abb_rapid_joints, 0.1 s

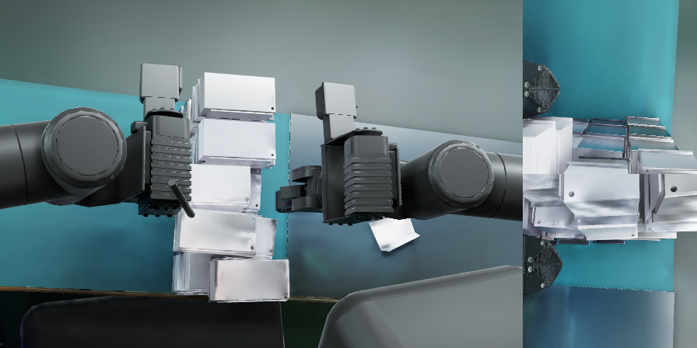R joints -58 -54 91 -131 -143 5 -77, 254 -110 85, 0 6 -100, -6 -100 -6, 0. L joints -66 49 -97 -126 146 14 76, 271 97 85, 0 -5 -100, -6 -100 5, 0. Camera 146 206 967, 16 -30 -94, -6 -96 29
T_ROB_R: MoveAbsJ [-58.3,-53.9,91.4,-131.2,-142.5,5.2,-77.1], vmax, fine, tool0;
T_ROB_R: g_MoveTo 0.0;
T_ROB_L: MoveAbsJ [-66.3,49.4,-96.9,-125.5,146.0,13.5,76.1], vmax, fine, tool0;
T_ROB_L: g_MoveTo 0.0;

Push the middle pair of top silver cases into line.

T_ROB_R: MoveAbsJ [-60.2,-52.0,92.7,-129.9,-143.5,4.3,-76.9], vmax, fine, tool0;
T_ROB_L: MoveAbsJ [-68.2,43.4,-98.8,-123.6,147.4,9.8,76.5], vmax, fine, tool0;
